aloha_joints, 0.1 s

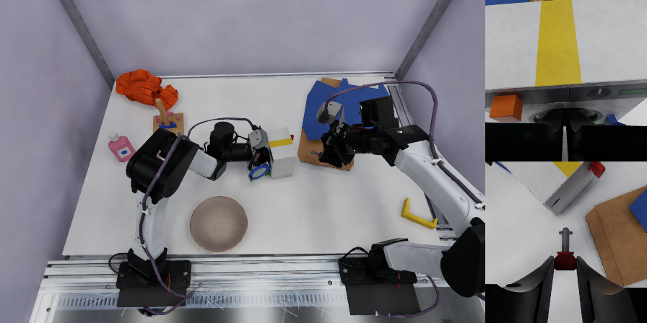R joints 12 72 57 -39 -29 -32, 285 -173 160, 40 59 -70, 81 -58 -3, 23. L joints -30 121 53 49 51 18, 343 -41 56, 13 -97 -19, -99 -12 -4, 0. Camera -137 47 855, 50 1 -86, -1 -100 -2
[-0.526, 2.113, 0.926, 0.852, 0.891, 0.311, 0.00, 0.208, 1.257, 0.992, -0.683, -0.512, -0.555, 0.27]

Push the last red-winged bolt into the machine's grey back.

[-0.527, 2.120, 0.919, 0.819, 0.881, 0.307, 0.00, 0.112, 1.436, 1.144, -0.836, -0.834, -1.000, 0.00]
